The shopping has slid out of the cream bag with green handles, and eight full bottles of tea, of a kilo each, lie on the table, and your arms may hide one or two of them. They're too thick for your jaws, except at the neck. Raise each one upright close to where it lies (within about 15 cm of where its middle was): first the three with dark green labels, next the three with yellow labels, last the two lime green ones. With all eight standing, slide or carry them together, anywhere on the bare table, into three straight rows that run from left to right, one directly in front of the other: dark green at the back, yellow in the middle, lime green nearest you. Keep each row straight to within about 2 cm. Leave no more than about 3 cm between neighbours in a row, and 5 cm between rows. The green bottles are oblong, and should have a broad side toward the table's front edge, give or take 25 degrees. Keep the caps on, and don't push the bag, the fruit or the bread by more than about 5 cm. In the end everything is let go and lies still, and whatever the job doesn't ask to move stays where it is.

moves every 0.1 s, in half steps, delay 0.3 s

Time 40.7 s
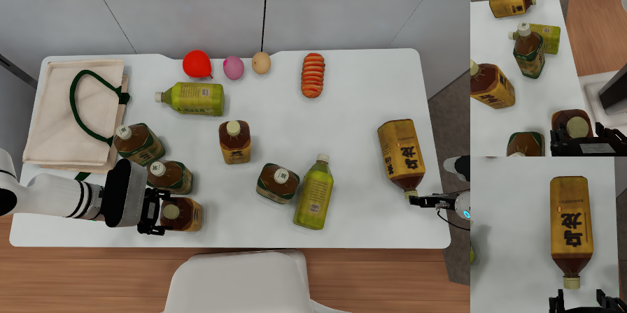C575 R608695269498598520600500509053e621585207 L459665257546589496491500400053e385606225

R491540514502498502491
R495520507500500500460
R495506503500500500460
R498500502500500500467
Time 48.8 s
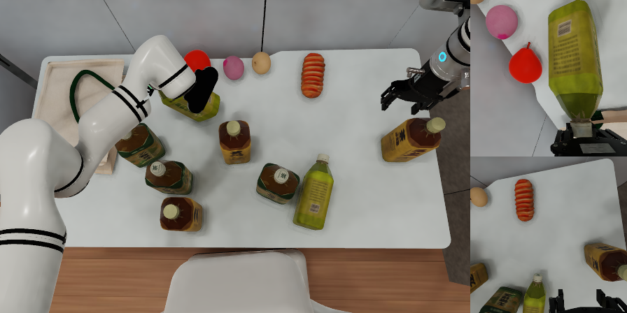C575 R571647308497600491598501480053e588571263 L439671344461582543453522415030e438595268

R440582483488508502500 L495478505496502511490
R463602479492506502500 L494476501494502513490
R475614474 L494474499494502513490
R486618472 L489476484491504518490
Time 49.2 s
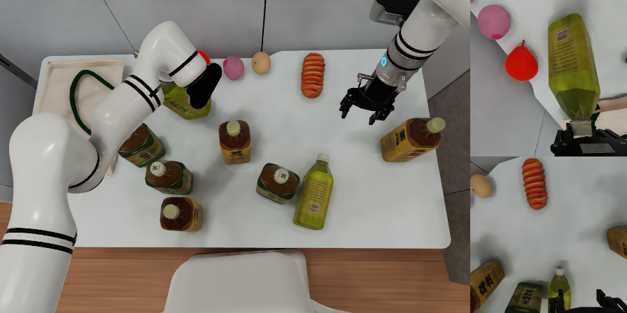C575 R556659306494598482596500472053e577578269 L439668344457581540449515415030e445592269

R489616474 L482478473488504523490
R492588479 L473484469493500516490
R493562483 L472486473500500508490
R495530495e495526495 L473488489
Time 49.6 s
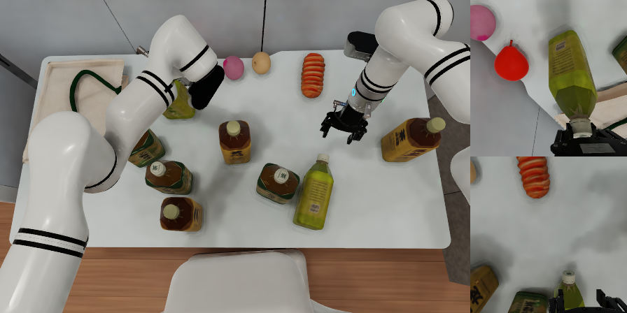C575 R553682302494598481596500471053e576590268 L437665340448578535446502416030e448591269

R497512496 L471488500501498506490
R502502498 L484486509
L492488510
L493488507
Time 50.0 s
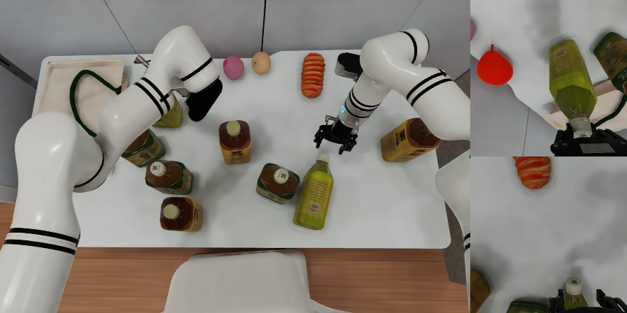C575 R552689300494598481596500471053e576596266 L435665335447578533446499416029e445591269

L493488507
L493488507
L495492505
L498496502
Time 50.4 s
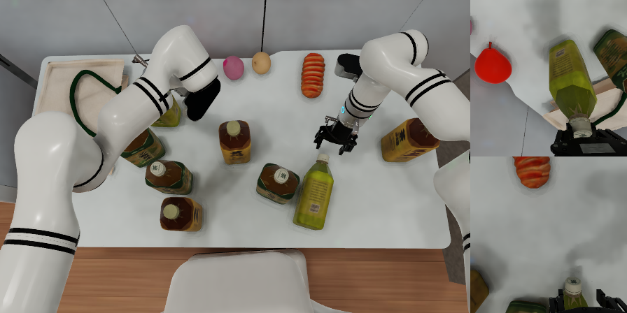C575 R552689300494598480596500471053e576596266 L434665336447578534446499416029e445591269

hold
hold
L496508501505500507490
L496516499509500513490
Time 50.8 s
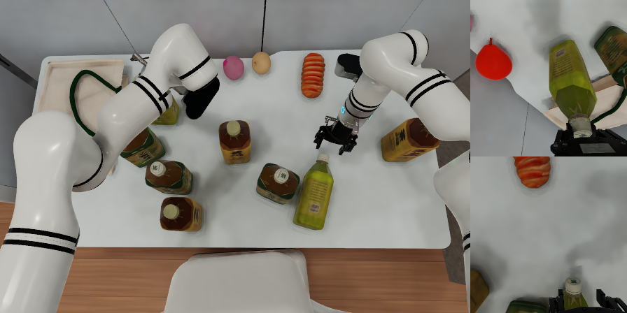C575 R552689300494598480596500471053e576596266 L434664337446577534446500416029e445591269

L499522496504502509490
L503522495
L500514498
L496508499
L498508498500498500525
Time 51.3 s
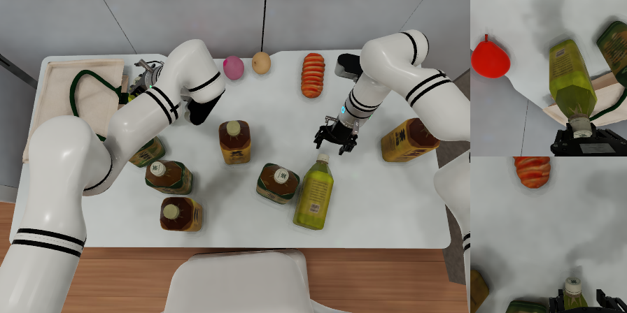C575 R552689300494598480596500471053e576596266 L434667337442572537446500416029e447594268

L500508498500498500525
L503508495498500498521
L509514492497502496505
L509514492
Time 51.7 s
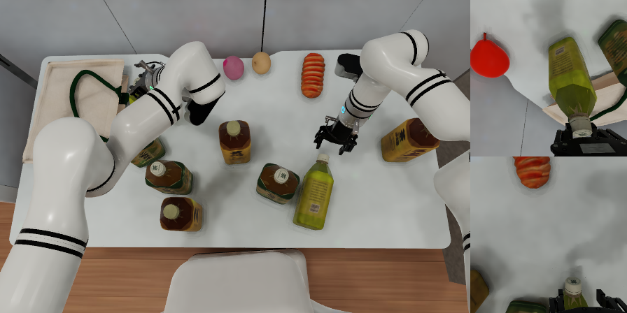C575 R552689300494598480596500471053e576596266 L432666338440571538447500415048e447594268

L504514491
L505512493
L505508495
L502504498
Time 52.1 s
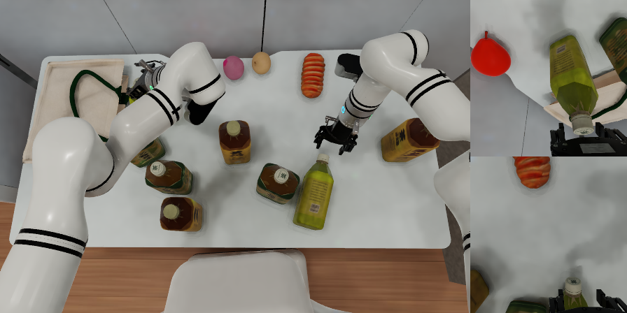C575 R552689300494598480596500471053e576596266 L432666337441571538446500416053e447594268

hold
hold
hold
hold
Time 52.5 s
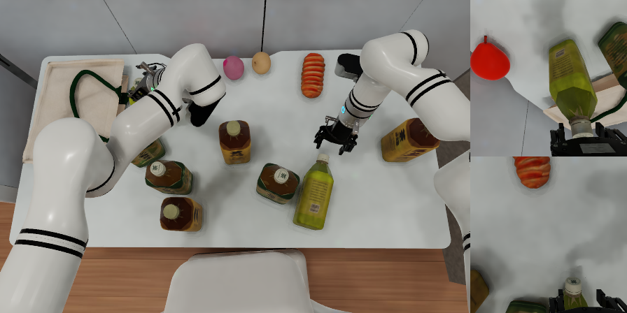C575 R552689300494598480596500471053e576597266 L433667337442572538446500416053e447595268

R497522496
R496542493
R495558487
R493562485
R493554487500502498491
R494544489500502500491
R495524495500500500460
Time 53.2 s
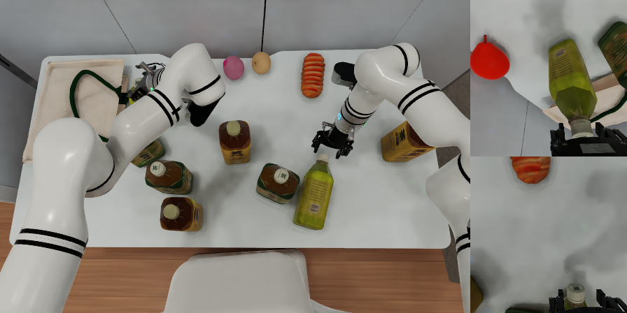C575 R552697299494598481596501471053e574600265 L433667337442572538446500416053e447595268

R499510496498500500460
R498502500500500500467
R498502500500500498472
R498502500500500500472
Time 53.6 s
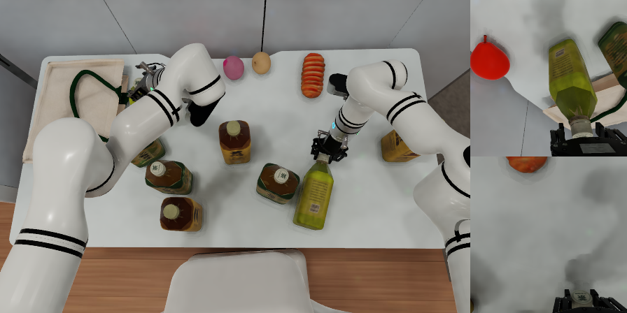C575 R551704297493598480596501471029e572604264 L433667337442572538446500416053e447595268

R500502500500500500472
R500500500
hold
R497478495 L509476492
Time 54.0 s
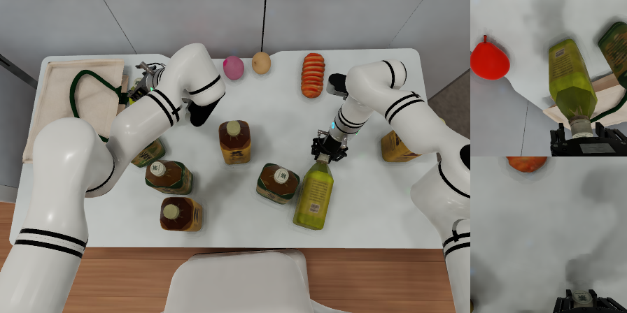C575 R551704297494598480596500470029e571604265 L433667337442572538446500416053e447595268

R495454487 L517452484
R495420474 L521442463501488484500
R495398466 L522446445500476467500
R494390458 L507458433499466455500
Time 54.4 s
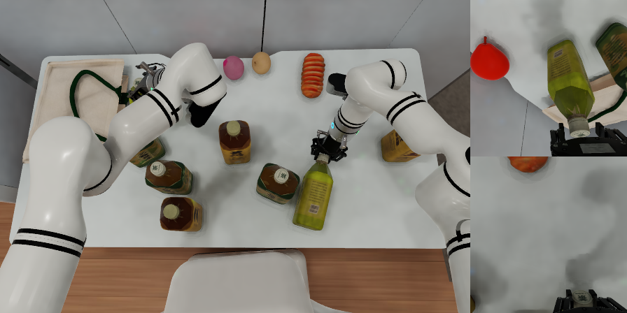C575 R550700296494598480595500470030e575602264 L435663335442572537446500416053e444593269

R496392458 L504472428498462447500
R496410458 L497484425497460445500
R497424462 L496492427497458445500
R498446468 L494498428497460444500
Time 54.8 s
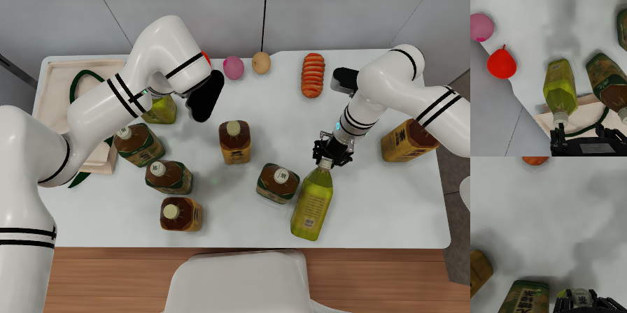C575 R547680287493598479595501470030e586595262 L440655321461588526467513407053e431588268

R500462478 L494502428497460444500
R500470478 L490504427497458444500
R500468471 L494506426497458444500
R515476464 L494510420495458444500
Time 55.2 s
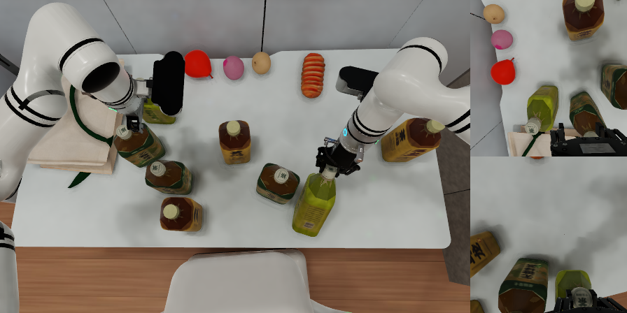C575 R546669280494598480595500470030e591589261 L443653307494598519502519402053e410593260

R530484457e537502472 L499512414495460444500e423564370
R534492455e539506468 L502514416495466452500e445562366
R530496455 L501516420494470460500
R515496475 L508524445497480476500
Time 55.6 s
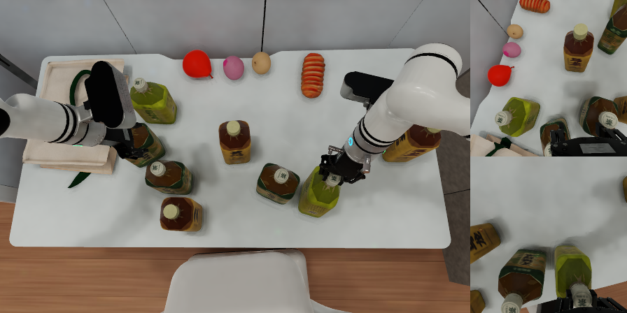C575 R547665273493598481595501470030e595588258 L444653292530593522536510407053e394604241

R507496495 L512532467498490488500
R501496504 L510518488
R500496502 L504506497
R500496502
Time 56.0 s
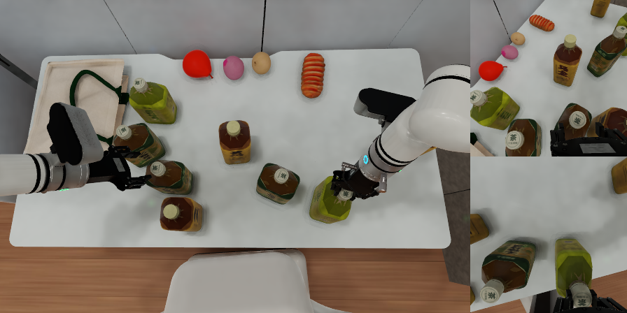C575 R551665267494598479596500470030e600588254 L445656281543587525549501413053e389612223

R498496502
hold
hold
hold
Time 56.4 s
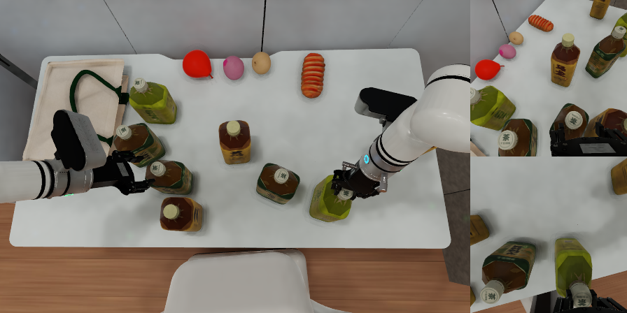C575 R551665268494598480595500470030e600589254 L446658280544587525549500413053e389614221

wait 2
R500508502
R501514504496500501490
R500518502
R498518500
R498514498
R500510498
R500506498500500500525
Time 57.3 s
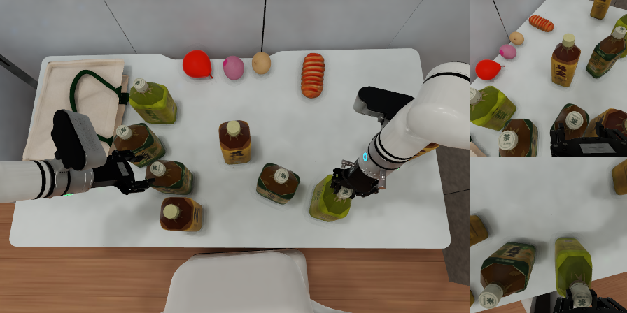C575 R551667269493597478596500470030e600589254 L446658280544586525550500413053e389614221

R500506500500500500525
R500506500500500500522
R500506500500500500506
R502504498
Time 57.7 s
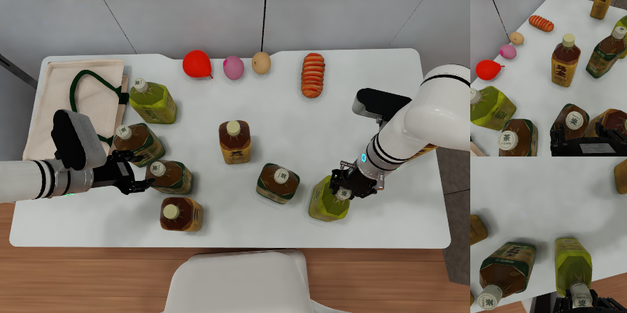C575 R551667268493597478596500470048e599590254 L446658280544586525550500413053e389614221

hold
hold
hold
hold
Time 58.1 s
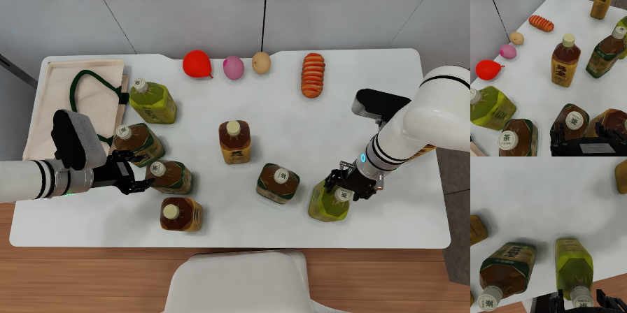C575 R551668268493597478595500470054e599590254 L446658280544586525550500413053e390615221

L509522506
L521542512
L525546513500500500491
L525542513500500500491
L516522507500502500460
L506506501500502500460
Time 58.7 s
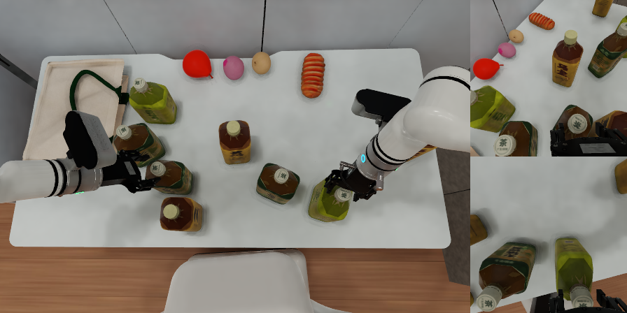C575 R551668268493597478596500470054e600590254 L449664283543587525550500413050e392618221

L500500500500500500467
L500498500500500500471
L500492500500500500471
L500486500500500500471
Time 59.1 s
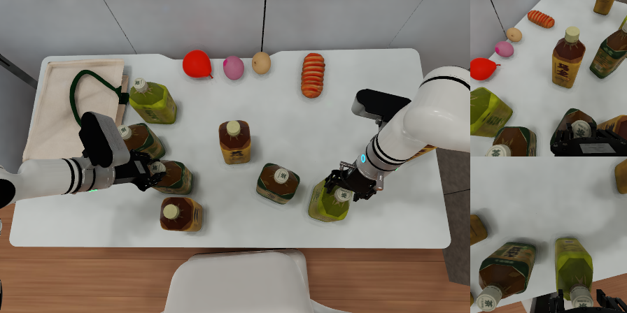C575 R551668268493597478596500470054e600590254 L451667283543587525550500413029e394620221

L500480502
L505474503
L507480505
L507488503
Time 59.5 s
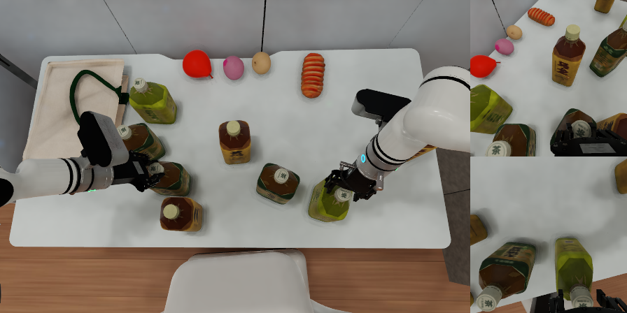C575 R551668268493597478596500470054e600590254 L450666283542587524550499414029e393619222

L505492503
L505492503
L505492503
L507492503
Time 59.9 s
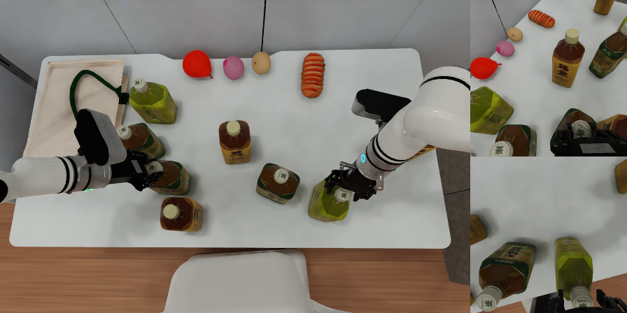C575 R551668268493597478596500470054e600590254 L450665283542587524550499414029e393618223

L505494503
L503496504
hold
hold
hold
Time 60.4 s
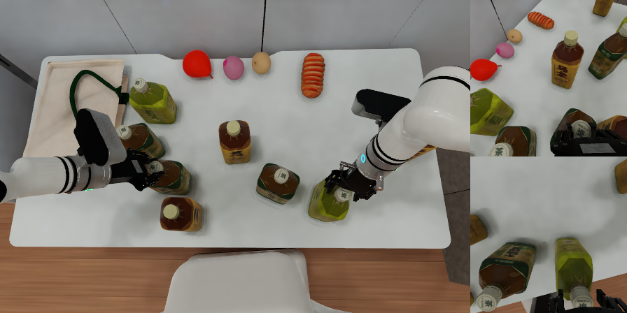C575 R551668268493597478596500470054e600590254 L450664283543587524550500413029e393618223

hold
R497478505 L517500515
R493458507 L534498530
R472448514510496498500 L553496551
R454450513518490497500 L562496565502498500490
R429458514530478496500 L558496578
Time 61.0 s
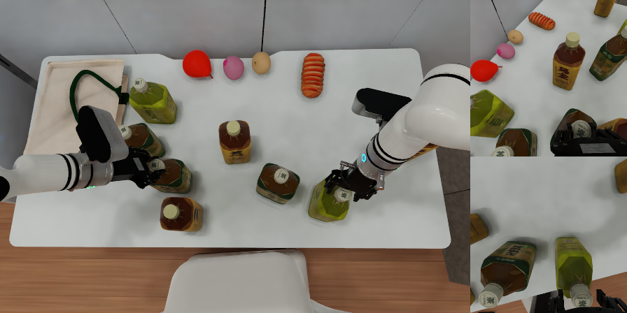C575 R551666268493597478596500471054e599589255 L452664285543587524550500414029e394618226

R419468514540474494500 L551496584502498500490
R411476515546468493500 L535496587502496502490
R409482516546468493500 L525496585502496502490
R413488515538472495500 L517496584502496500490
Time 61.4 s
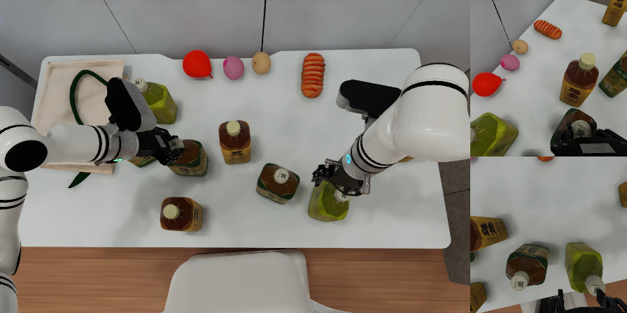C575 R541657271497600493597501477054e592584261 L462664298543587525552499415029e401617239

R419496512528476497500 L514496583
R445508511516486499500 L521496575502496502490
R467520509506494501500 L532494567
R487514505 L549494550502498500490
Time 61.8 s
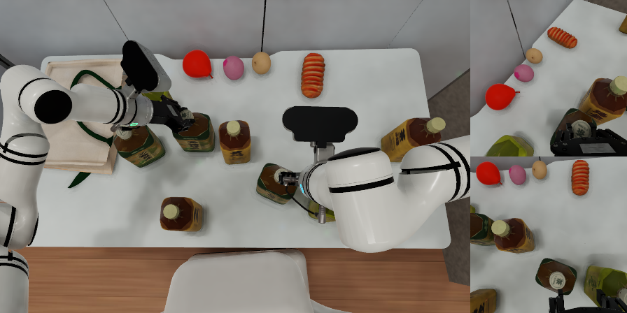C575 R525655274501598521600500495054e576581269 L466664315542587527555499416029e409613250

R494504501 L558494537
L571496521
L579498509
L582498502
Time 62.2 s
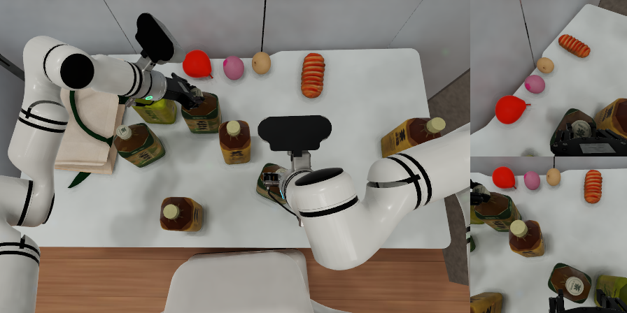C575 R519657276500597526600500500054e568582271 L474664328541587529558500418029e418608259

L580498501
L557504501
L537512501
L513518502
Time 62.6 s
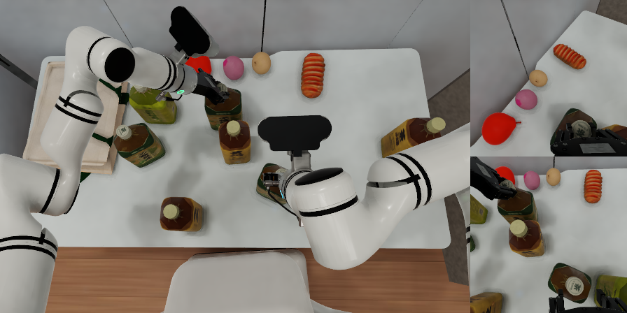C575 R519657276500597526600500499054e568582271 L488664329541587529558500418029e426606262

L502520500
L500512500500500502525
L498508500500498502525
L496504501500500502521
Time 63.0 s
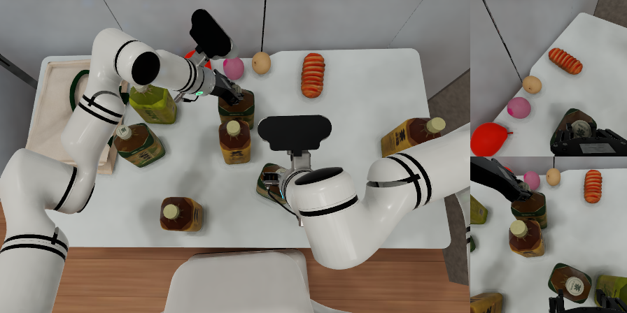C575 R519657276500597526600500499054e568582271 L494666330541586529557500418029e431607263

L491510494499500504505
L491512494
L489512494
L491510494
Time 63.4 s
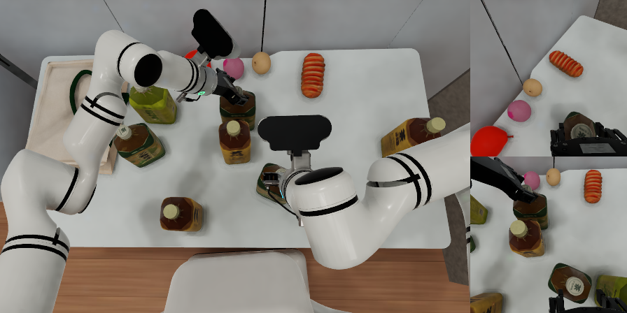C575 R519657276500597526600500499054e568582271 L495665331542586530557501418053e432607263

L495506497
L498504498
hold
hold
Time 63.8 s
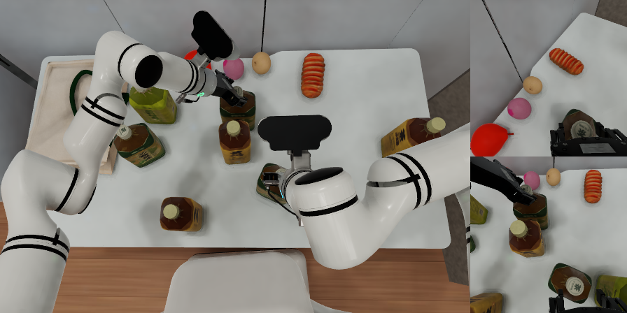C575 R519657276500597526600500499054e568582271 L494666330541586530557501418053e432607263

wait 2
R499526506 L491476496
R498550513 L480454490
R498556511498500500491 L444436483501498506500
R496550509498500500491 L413434472498496513500
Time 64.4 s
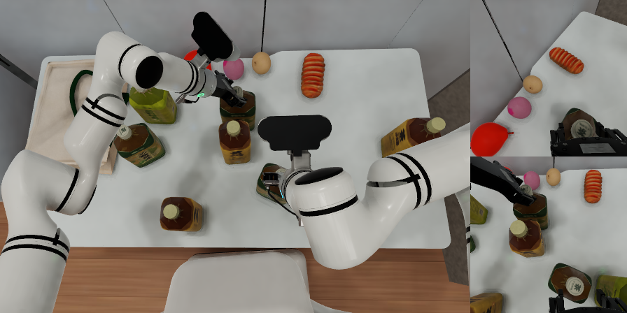C575 R519659277500596527600500499054e569584271 L494666329540587529557501418053e430606263

R499528504500500500460 L388438469500494518500
R498510498500500500460 L382446468500492522500
R498500498500500500466 L377454467499490525500
R500500498500500500471 L377456467499492525500
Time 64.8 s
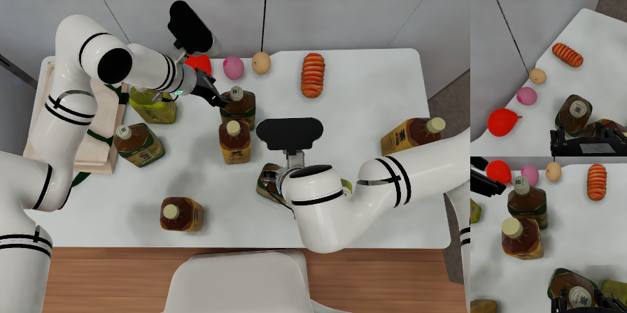C575 R519667279500597526600500499040e570588270 L482654324535589529558504419053e423603263

R500494498500500500471 L388464471500494520500
R500488498500500500471 L401474475501494514500
R500480500 L436496486500496508500
R500474508 L463514497
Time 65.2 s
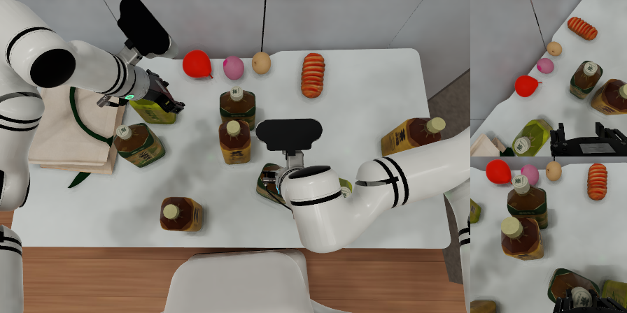C575 R519668279500597526600500499030e570589270 L456645316516594530561514422053e412596261

R500482512 L486512501
R500490508 L494504501
R499494506
R499494506
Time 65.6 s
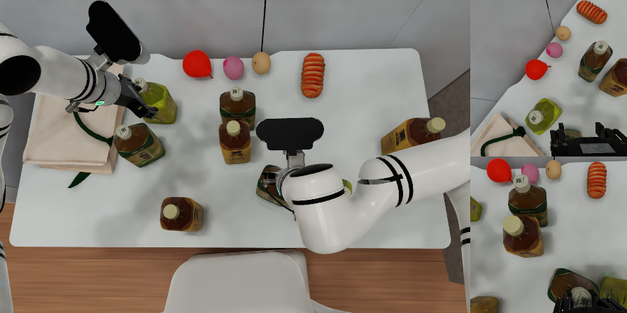C575 R519665278500597525600500499030e569587270 L447645314512595530562516423053e407595259

R499494506
R499494506
R499496506
R499496506
hold
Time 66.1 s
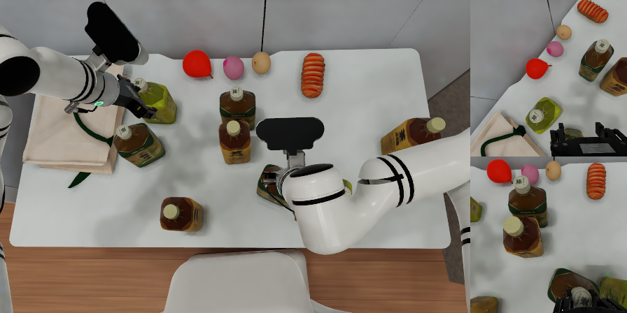C575 R519665278500597525600500499030e569587270 L447645315512595530562516423053e406596258

hold
hold
hold
R500500520500498500490 L486504491498492498500
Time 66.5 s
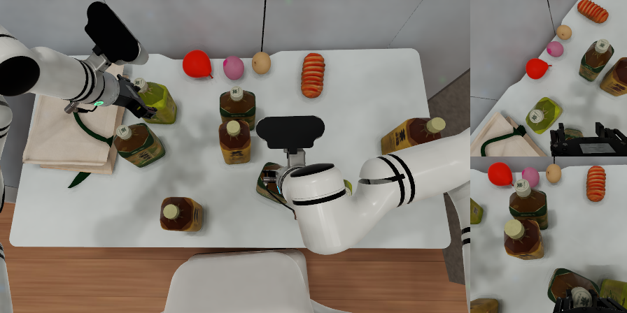C575 R519664279500597526600500499030e570587270 L447645315512595530562516423053e406596258

R500498541500496500490 L474508483497482496500
R501498567500490502490 L460516471495466493500
R503500579500482502490 L451520467490454492500
R504500581500480502490 L444526464488448490500
R503500577500476502490 L444526464490444490500e467512466
R500500571499474504490 L448530465490450492500e466510462
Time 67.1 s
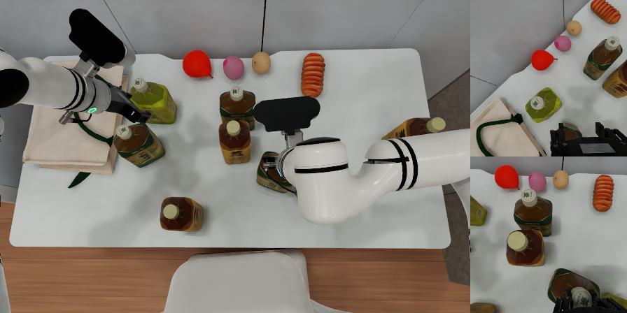C575 R518664288498597526600500509030e573586270 L441647311511595529576511436053e403598255

R500498571499476504490 L451530469493460493500
R500498573501480504490 L467534480495478495500
R498498574501480504490 L480536492498492498500
R496496570501486504490 L493522497
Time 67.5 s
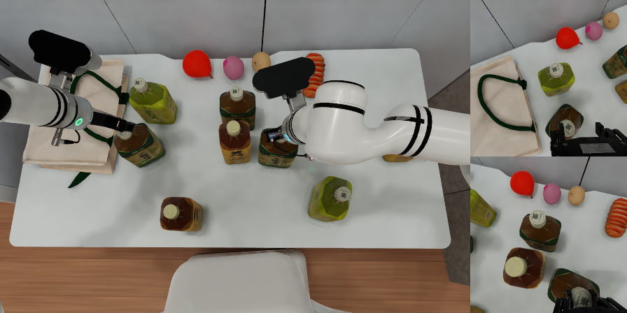C575 R519664304493597525596500529030e577584269 L431652305507596526594502467053e398601249

R491496567501492504490 L499508496
R488498565
R488498564 Le491490498
R489504545 Le491488498
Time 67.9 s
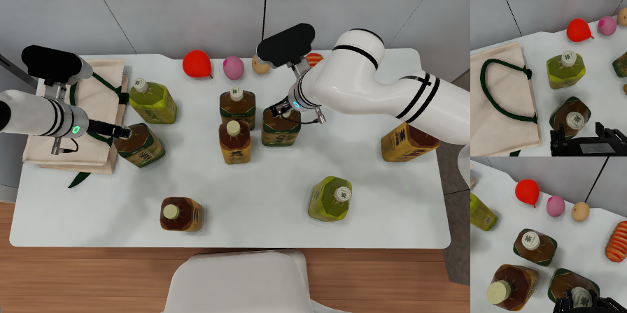C575 R521664318490597524591499542030e575584269 L427657303506597525596501473053e396604245

R487512525
R487518509
R488518502
R490510502500500502525
